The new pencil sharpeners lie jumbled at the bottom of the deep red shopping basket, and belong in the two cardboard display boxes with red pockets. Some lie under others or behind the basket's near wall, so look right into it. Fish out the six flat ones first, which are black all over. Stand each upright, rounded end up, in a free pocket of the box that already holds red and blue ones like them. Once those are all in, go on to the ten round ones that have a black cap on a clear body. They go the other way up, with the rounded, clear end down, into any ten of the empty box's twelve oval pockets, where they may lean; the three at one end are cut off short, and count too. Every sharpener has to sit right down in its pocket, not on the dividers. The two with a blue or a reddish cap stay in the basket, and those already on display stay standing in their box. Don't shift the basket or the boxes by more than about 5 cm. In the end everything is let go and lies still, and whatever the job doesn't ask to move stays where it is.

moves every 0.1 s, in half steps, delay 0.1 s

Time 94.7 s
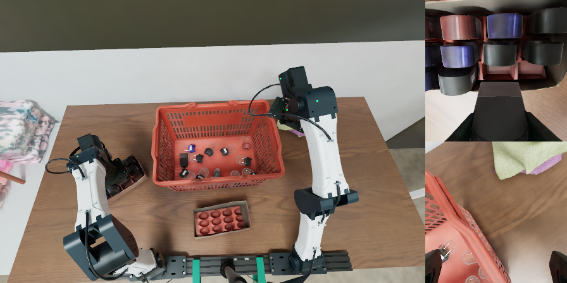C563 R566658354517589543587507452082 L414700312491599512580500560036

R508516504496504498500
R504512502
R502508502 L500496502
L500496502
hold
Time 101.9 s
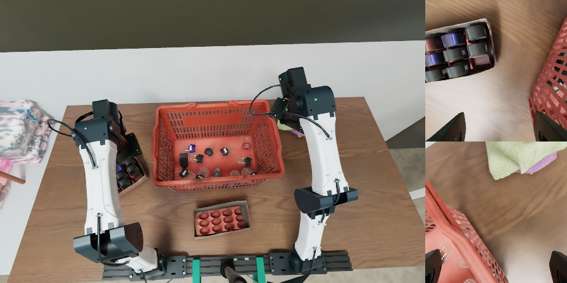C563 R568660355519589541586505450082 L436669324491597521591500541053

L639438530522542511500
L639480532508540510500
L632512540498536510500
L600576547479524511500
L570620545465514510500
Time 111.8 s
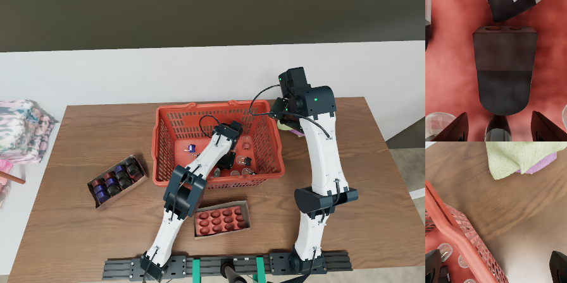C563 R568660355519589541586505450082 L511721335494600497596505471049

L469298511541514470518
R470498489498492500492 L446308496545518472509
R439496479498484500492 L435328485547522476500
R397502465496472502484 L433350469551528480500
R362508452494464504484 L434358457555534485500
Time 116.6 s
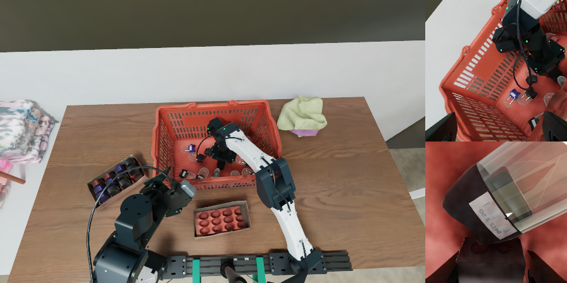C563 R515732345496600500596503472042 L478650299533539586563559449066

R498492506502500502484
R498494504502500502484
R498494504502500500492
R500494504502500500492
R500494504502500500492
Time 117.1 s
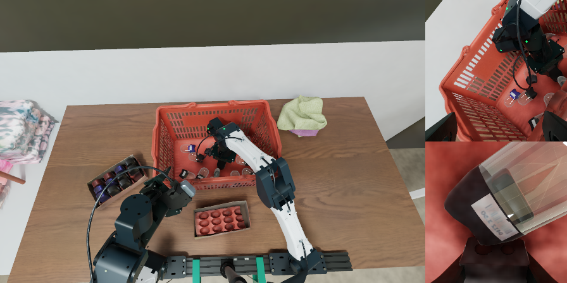C563 R514732345496600500596504472036 L478650299533539586563559449066

hold
hold
hold
R500472500 L525498513500508496522
R500448498500502502490 L551496524500514490522
R492410498502506510490 L570508541497516488511
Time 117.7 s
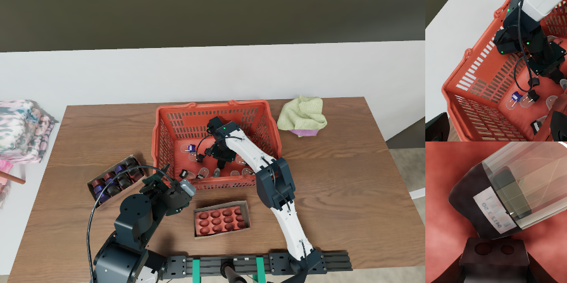C563 R514730345496600500596503472037 L479648300534536587563560451082

R488382493501510518490 L584522552491518488500
R479354487503516532490 L566530549488512491500
R473330483506522544490 L548532538490506494500
R467316474504526552490 L529524519492504496500
R469314469499528556490 L518508503496504496500
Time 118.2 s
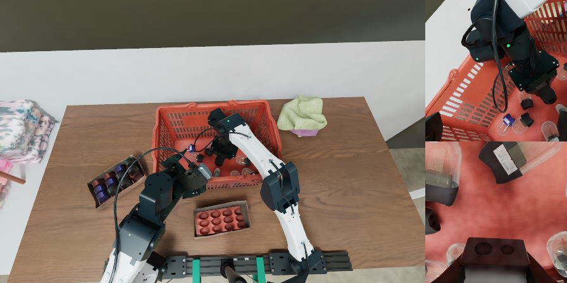C563 R511711342485599498593513466037 L491652311542537583562555445088

R470324463495526558490 L514504497
R470330457491524560490 L512504497
R466332450489522560490 L512504497
R466330446487520559490 L512504497
R467344440488514551490 L510504498
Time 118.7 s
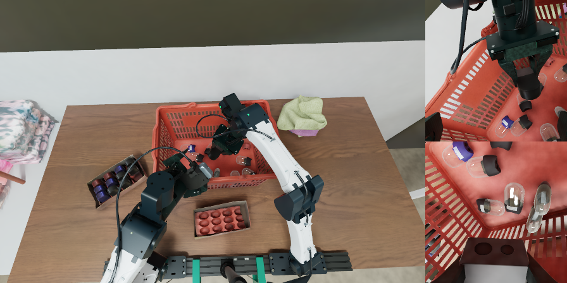C563 R505679335451587499576542450037 L492652311542536583562555444088

R467360436488510543490 L508504498
R471394441493506532490 L504504498
R477420445495504522490 L502502500
R482446455497502514490
R489462469500500510490
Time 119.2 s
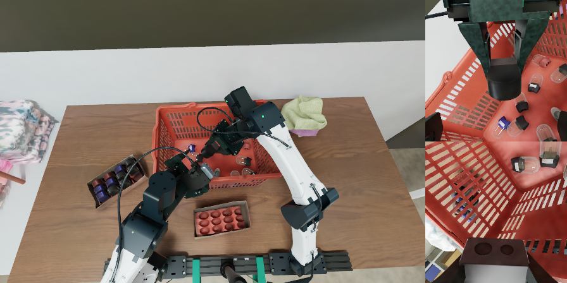C563 R500663327438578499565551443037 L492653311543537582562554443088

R499474482500500506490
R501478486
R501478486502498506490
R501478486502498506490
R501478486
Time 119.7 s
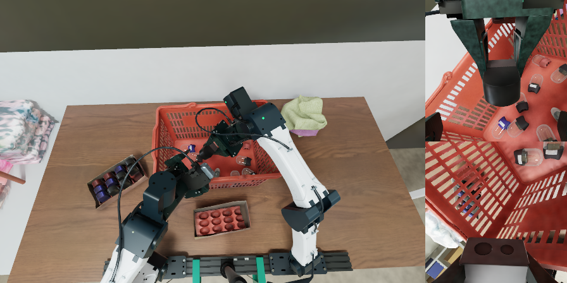C563 R499662326436577498564551443037 L493652311543537582562554443088

R501484488
R500494492
R498504496
R498506500
R498504502
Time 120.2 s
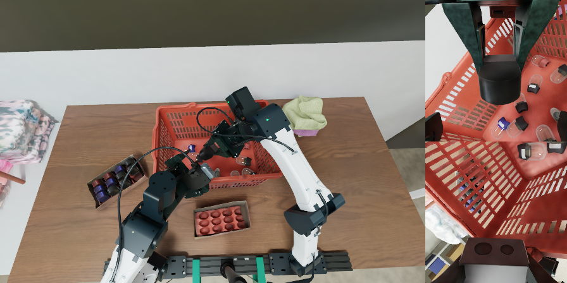C563 R500659324435576499563553443037 L493653311544537582562554443088

R498504502
R498504502
R500504502
R500504502
R500504502
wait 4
L512494505498500498500
L524488511494500494500
L531490527496500494500
L532484540500498492500
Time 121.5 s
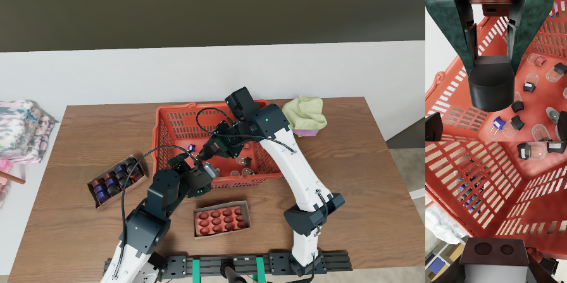C563 R499659324435576498563553443037 L495655313545540580561552440088

L524480537504496492492
L517482529504496494492
L507474516504496494484
L504472508504496496484
L500468504506496496484
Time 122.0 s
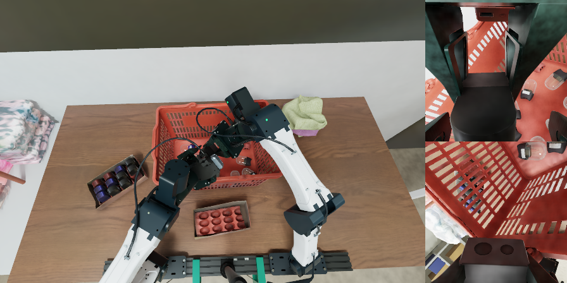C563 R499659324435576498563553443037 L499658318546541579562549439071

L500466502506496496484
L500466502506496496489
L500466502506496496500
L500476502504498496484
L498488502502498498492
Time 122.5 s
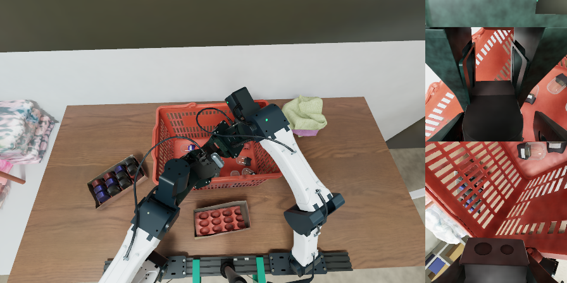C563 R499659324435576498563553443036 L500655319546538580563550440048

L498496500500498500484
L498498500500500500484
L500498498500500500484
L500498498500500500492
L500498498500500500492
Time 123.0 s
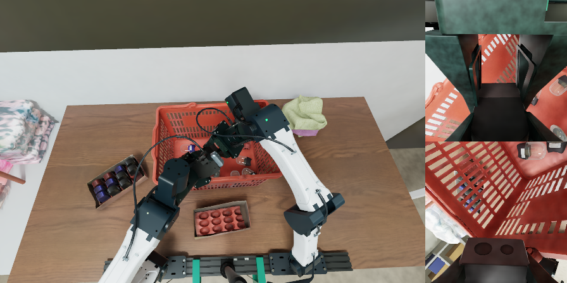C563 R499659324435576498563553443036 L499654319545538581564550441036

L500498498500500500492
hold
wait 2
R500500502500502500519
R500500502500502500519
R502500502500502498512
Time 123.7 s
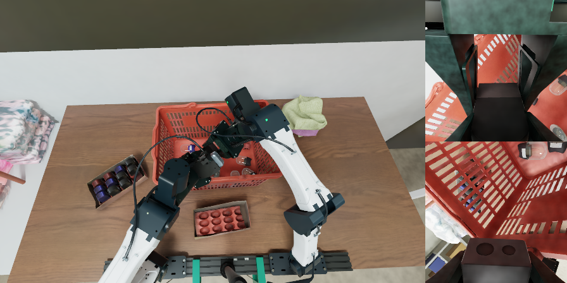C563 R499659324434575498563554444048 L499654319545538581564550441036

R502502498
hold
hold
R518480497502498500500 L477492487496494498490
R536460496506496500500 L453484472492488498490
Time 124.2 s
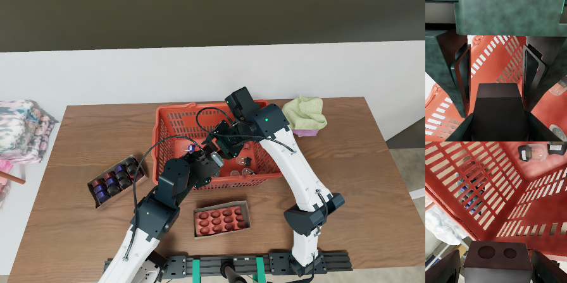C563 R500659324435576499563553443054 L499654318545539581564549441036

R548446492532482499500 L413472474484472493490
R554448494556470499500 L380462486478454489490
R551466482572458493500 L364468500473442485490
R547468472585452490500 L363480508471436481490
R542480468589450484500 L365492514469430479490
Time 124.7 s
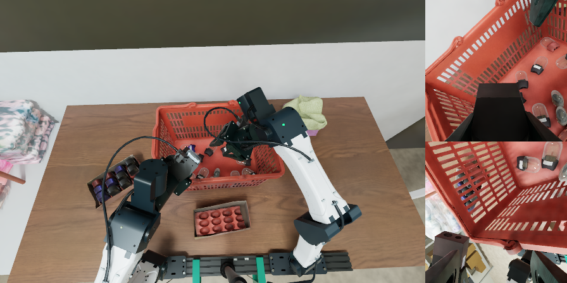C563 R507653321436576508570562465054 L480649312526552581578538450036

R539494470589450480500 L367506518465428478490
R532504467587450474500 L369518520463426476490
R530508467587452472500 L369522520465424474490
R527506471581456472500 L375538518463426472490
R527504473573462471500 L379552518463426472490
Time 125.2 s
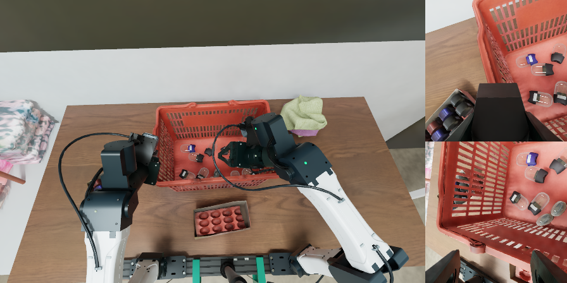C563 R513652314437571531577559523054 L453650314497571570598517487036

R523502483557470477500 L391576519461428470490
R517502489545478480500 L399594517459430468490
R510502496531486485500 L413612516457434468490
R504500496518490491500 L423622514457438470490
R504498498510494494500 L435634513459444472490
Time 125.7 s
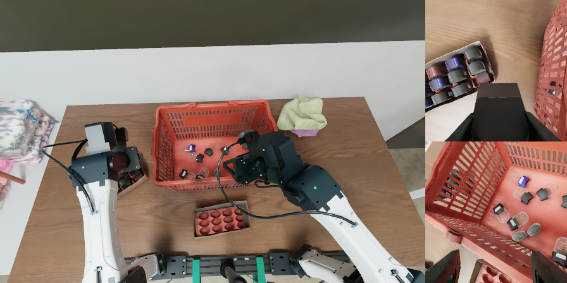C563 R516653311439567542577539551054 L434667318488590542596500528036

R500496498508496496500 L442640509461446474490
R500496498506496498500 L456638504467454478490
R500496498506496498500 L466638498471462483490
R500494498 L478616489477474487490
R500496498 L485596485482482491490
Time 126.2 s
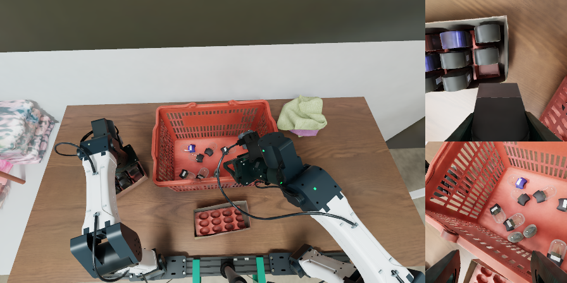C563 R516653311439567543577536553054 L426690322492598520584496554036

L489564483488490493490
L491546484490492496490
L491536484490494496490
L491534484490496496490
L491534484490496496490
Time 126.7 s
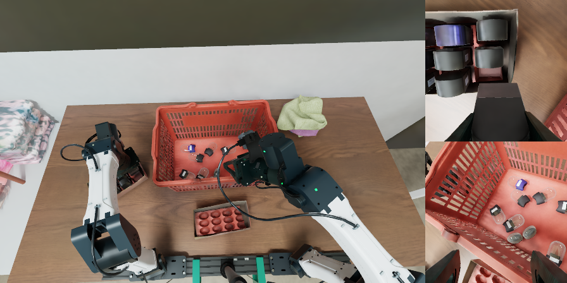C563 R516652311439567543576535554054 L425696322493598518581496558036

L491534484490496496490
L495528488492498498490
L498516494
L498506498
hold
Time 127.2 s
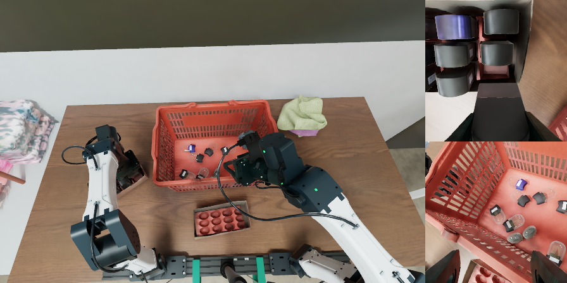C563 R516652311439567543576535554054 L424700320494599513580497559036

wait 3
L498508502500498500490
L496514506498496500490
L496526506494496500490
L496532506492496498490
L494534508492496500490
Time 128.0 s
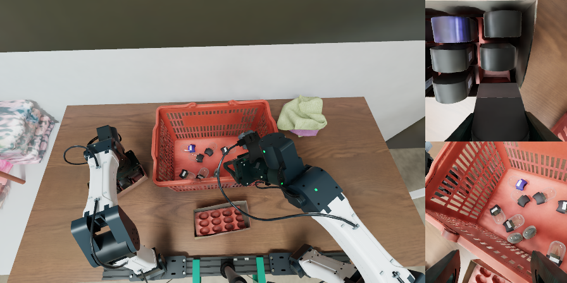C563 R516652311439567543576535554054 L424703321495599512580497560036

L492532508494496500490
L492528508494496500490
L494526504494498500490
L498520498492498500490
L502516494492498498490
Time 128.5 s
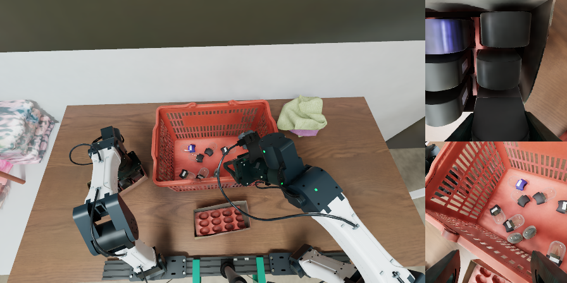C563 R516652311439567543576535554054 L423710322497600507580499561036

L504514492492498498490
L506512490492498496490
L504518496492498498490
L502522502494498498490
L502516500
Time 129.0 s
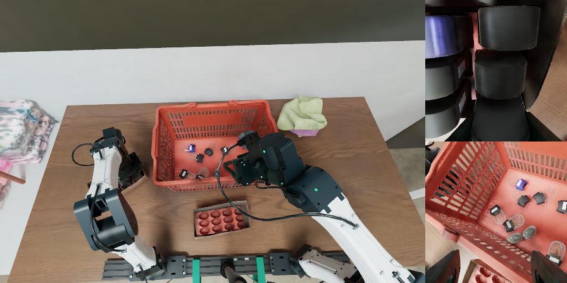C563 R516652311439567543576535554054 L423715322498600502580500561036

L502506500
hold
hold
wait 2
L500506504500498500505
L496512506
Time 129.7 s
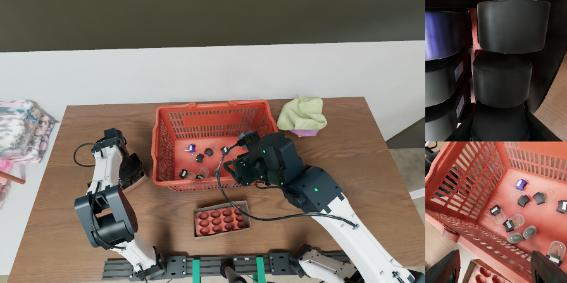C563 R516652311439567543576535554054 L423716322499600501579500561036

L496516506498500500500
L496518504
L496512504
L498504504
L498500502500500502514
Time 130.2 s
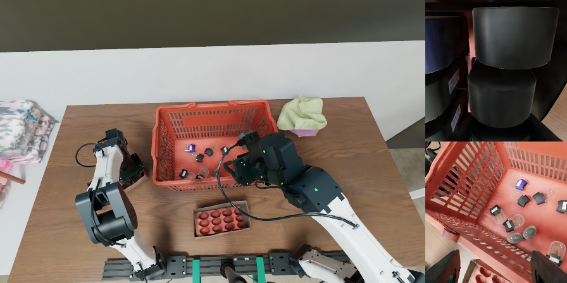C563 R516652311439567543576535554054 L423719322499600500579501561036

L498500502500500502508
hold
hold
hold
hold
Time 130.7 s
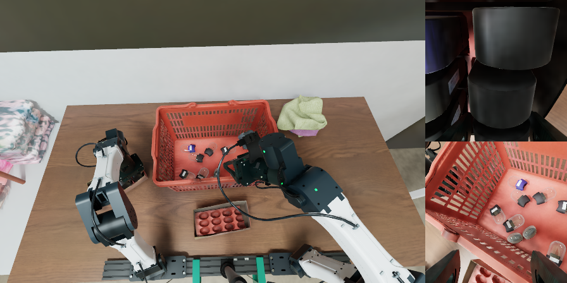C563 R516652311439567543576535554054 L423719322499600500579501561045

hold
hold
hold
L500474502
L500450502
L500412506
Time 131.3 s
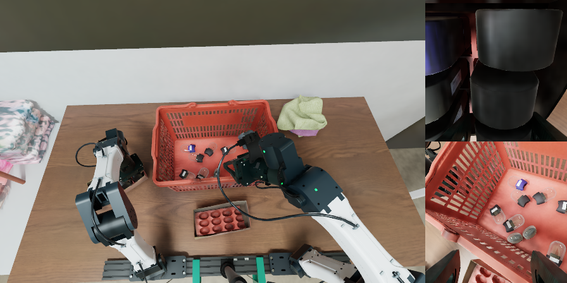C563 R516652311439567543576535554054 L423718322499600499579502561045

L497386512508502502500
L503354514516504505500
L511332513522508507500
L526316511534514512510
L537310512541520514510
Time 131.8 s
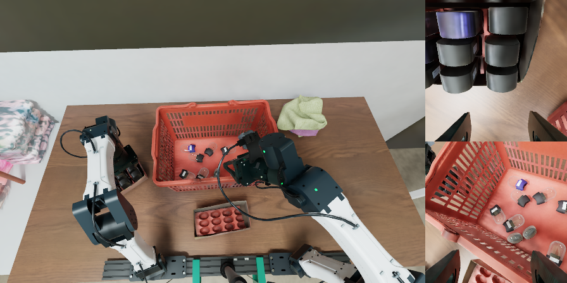C563 R516652311439567543576535554054 L423693323498600501579501561049

L564318509545532514505
L580330506545540516500
L606360503539552514500
L624380500533560514500
L640422498521568513500
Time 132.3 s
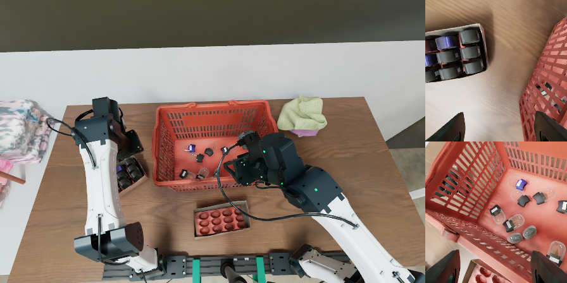C563 R516652311439567543576535554054 L440665326493596527592495539054

L646452499513572513500
L644492497499570512500
L638518498491568512500
L622558502481562511500
L610592507471556511500
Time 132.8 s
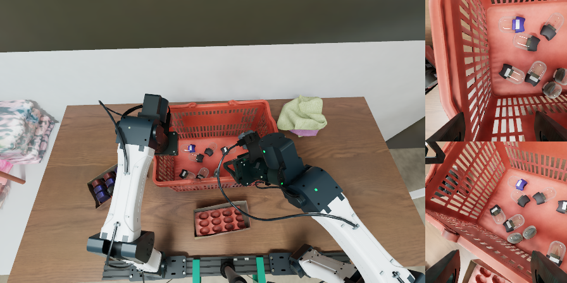C563 R516652311439567543576535554054 L468664327500596529600500498054

L592618506463548510500
L584632504459542510500
L570632501461536510500
L562624499464532506500
L552610498468526505500
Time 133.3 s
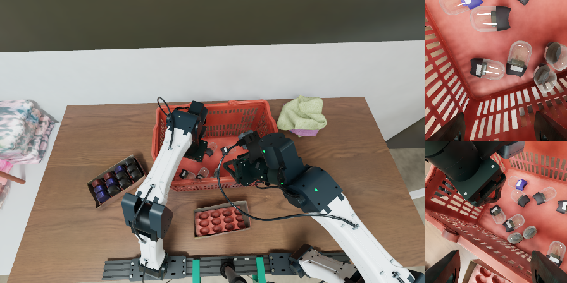C563 R516652311439567543576535554054 L485689330497600504596504471054

L544602500472522503500
L540596508478518499500
L537590516484516497500
L531570517490514496500
L527552517494510494500
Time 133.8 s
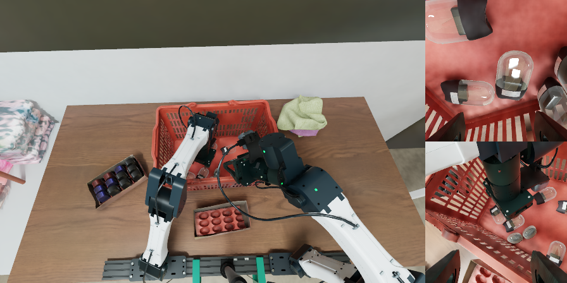C563 R516652311439567543576535554054 L491713332491599486593503462054

L524522511498508492500
L522502507500508492500
L520492503500508492500
L520492503500506492500
L518494499500506492500
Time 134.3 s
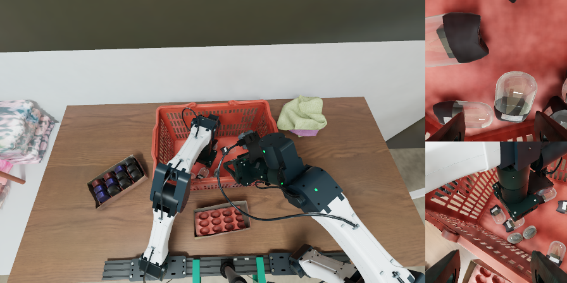C563 R516652311439567543576535554054 L491718334490598484592503461054

L518496499500506492500
L516496497500506494500
L512496499500504494500
L506496500
L502494502
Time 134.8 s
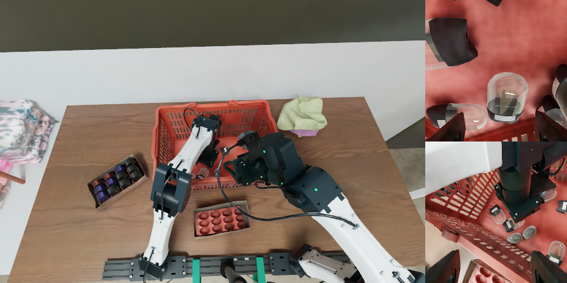C563 R516652311439567543576535554054 L494718333493598484591500458054

L500494502
L498496502
L498496502
L498496502
L498496502
L498496502
L498496500
L498496502
L498496500
L500496500
L500496500
L500496500
L500496500
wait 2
L502500494496500498500
L507502488492502496500
L507520486488502497500
L505536482484502499500
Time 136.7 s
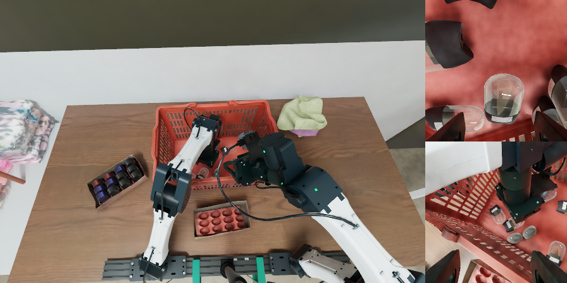C563 R516652311439567543576535554054 L494718333494599484591498458054

L499556478478502503500
L495576472472502507500
L495580474472502507500
L495568476476502505500
L497544482484502503500
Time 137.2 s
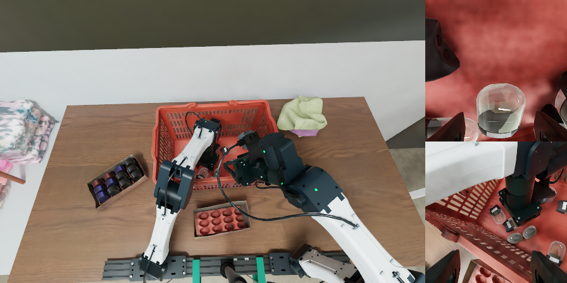C563 R516652311439567543576535554054 L494725331493597475591496458054

L499530486488502501500
L499526486488502501500
L499526488488502501500
L499526488490502502500
L499528488490500502500
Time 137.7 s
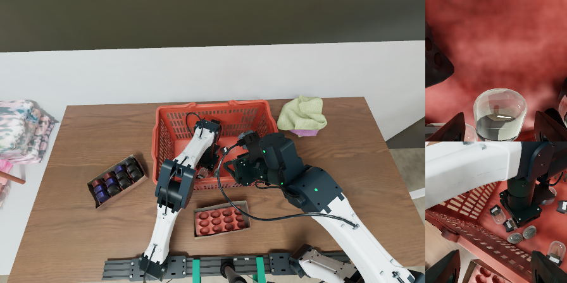C563 R516652311439567543576535554054 L494726330493596474591495458054

L497526488490500502495
L498518490492500502495
L498508494496500502490
L500500498500500500490
L500498500500500500490
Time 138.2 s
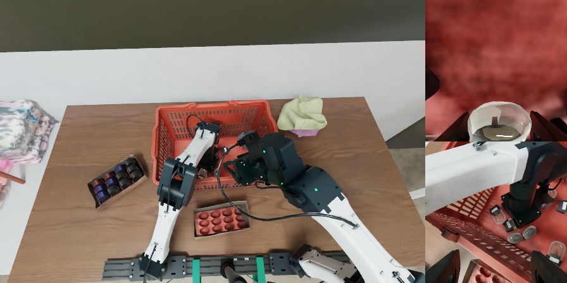C563 R516652311439567543576535554054 L494730329492595469591494458044

L498498500500500500490
L500498500500500500495
L500498500500500500495
L500498500500500500495
L500498500500500500505
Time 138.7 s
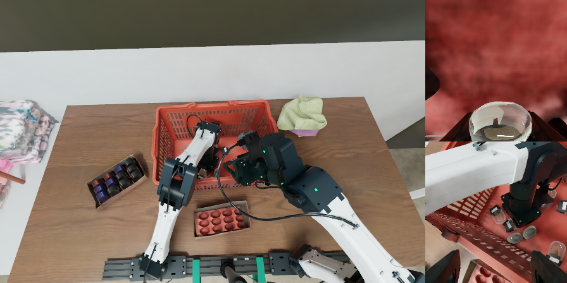C563 R516652311439567543576535554054 L494730329492595469591494458041

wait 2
R500500494514494497533 L498474500502498500500
R501500488528488491533 L496448502502496498500
R505500476549478482515 L496410508508480492500
R509494472567472475500 L501378516517464485500
R513496471577470470500 L499358520523442477500
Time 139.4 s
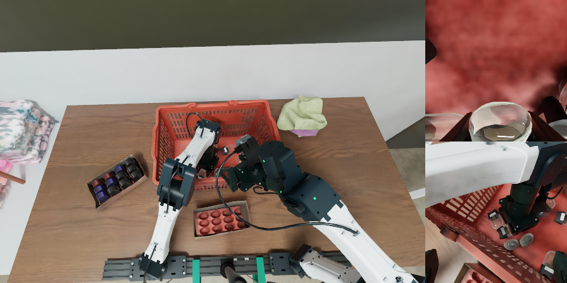C563 R515653308437561548573524565087 L494725327492593465592493460041

R515500471584472464500 L499344526527424471500
R515506473586476460500 L503346522524414465500
R515508477588478458500 L507356514516410463500
R508512490580484460500 L512364507510410458500
R500516502572490461500 L514366503504410454500
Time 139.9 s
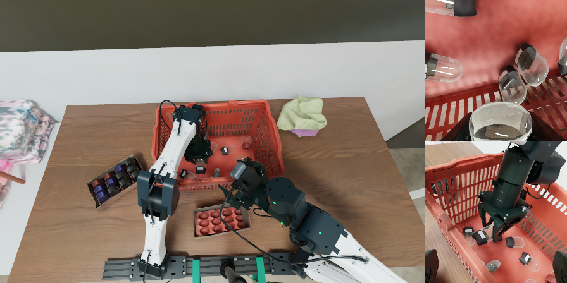C563 R514652301433539563557473578087 L493699330522596481598478502041

R489520520550496468500 L514366493496414452500
R487524529531500473500 L517366487490416448500
R491516526517502483500 L521366471487422445500
R497516514509502488500 L524366457483426441500
R504510508504502492500 L533378441481438445500
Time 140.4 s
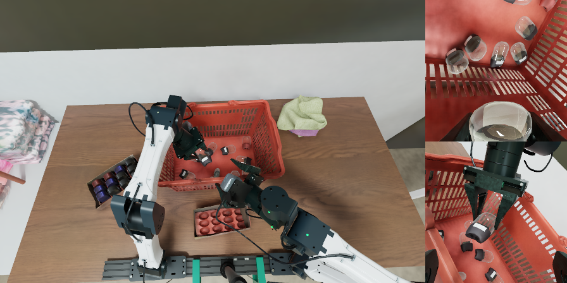C563 R511654303435530569548446569087 L495676329553585501575453547041

R504506506502502494500 L537392434480450451500
R502506504 L539424440482466463500
R502506504 L538452448483478475500
R502506504 L528476465487488485500
R502504502 L519486479490494492500
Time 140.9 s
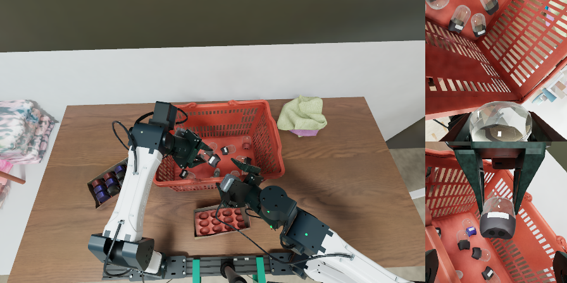C563 R511655304436531570548444568087 L500660319569571511548443567041

R502504502 L509490488496496494500
L506490490500496494500
L506490490
L507488488
L505486488
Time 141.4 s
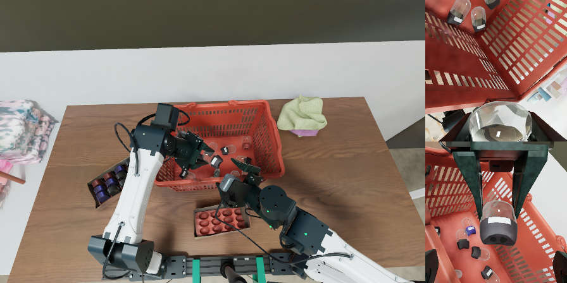C563 R511655304436531570547444568087 L501660319570570511545444570041

L504490492
L502498496
hold
hold
hold
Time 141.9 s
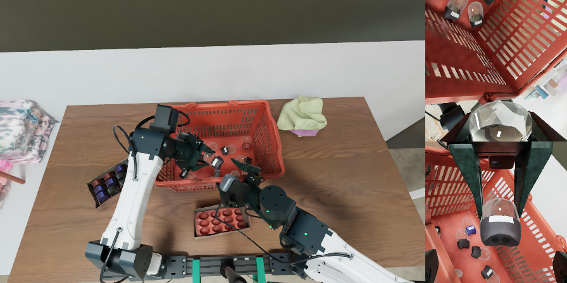C563 R512655304436531570547444568087 L502659317572569512543443570041

hold
R489502514498498502500
R481504527494498504500
R468506541496496504500
R458494542500496508500
R460478534502494510495
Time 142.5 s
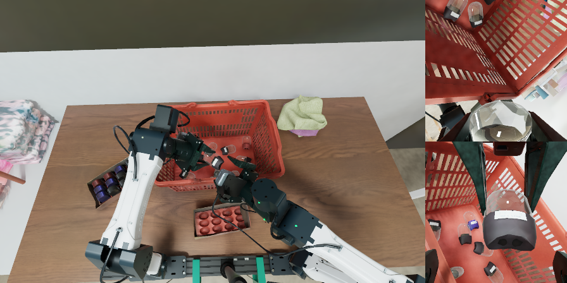C563 R509661309438536569546445570087 L502659317572569512543443570041

R467470524504496510495
R477460515505496512490
R486458507505498512490
R490458506505498512490
R492456506505498512490
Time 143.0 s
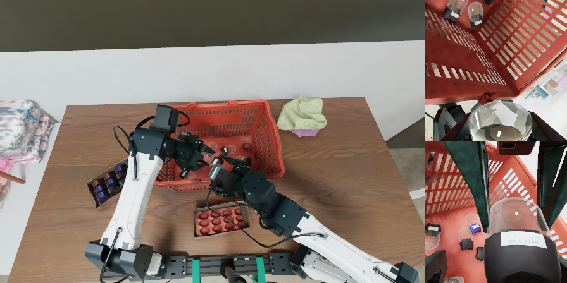C563 R505664312437537568545446571072 L502659317572569512544443569041

R492456504505498512490
R492458504506498510490
R494466502504498508490
R496482502502500506490
R498492502500500504490
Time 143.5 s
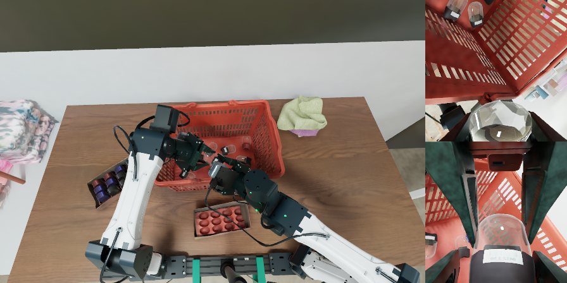C563 R504659313435533568546446570053 L502659317572569512544443570041

R500498500500500502490
R500500500500500500490
R500502498500500500490
R498502498500500498490
R500502498500500498495
